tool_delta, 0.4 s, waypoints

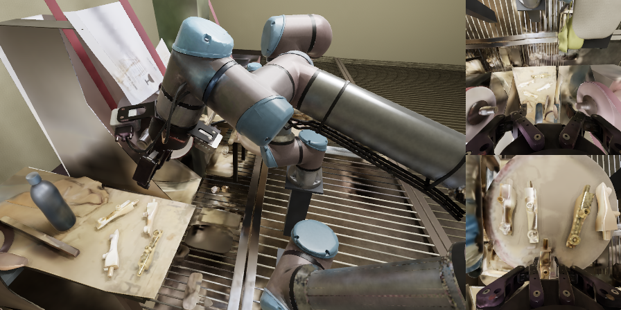R 105 715 1235, 0 100 0, -24 0 -97, 37. L -175 352 391, -46 88 10, -26 -2 -96, 88. Camera 768, -1 62 79, 100 1 0

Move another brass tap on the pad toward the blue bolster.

R550585463500500500514
